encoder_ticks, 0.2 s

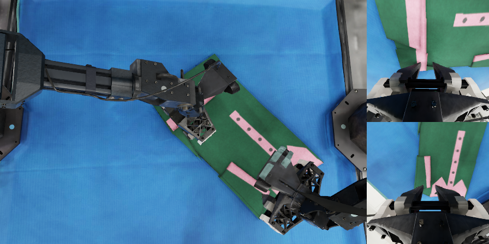R joints 41 0 43 -25 46 96, -143 -206 58, 19 25 -95, 80 -60 0, 35. L joints 3 33 -4 -1 59 -39, 19 -13 26, -1 -4 -100, -74 -67 3, 35. Camera -156 13 792, 22 -3 -98, 1 -100 3
2520,2047,2543,1759,2567,3142,35,2078,2422,2005,2037,2716,1603,35

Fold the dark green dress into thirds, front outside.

2520,2047,2543,1759,2567,3142,34,2081,2418,1996,2037,2738,1603,34
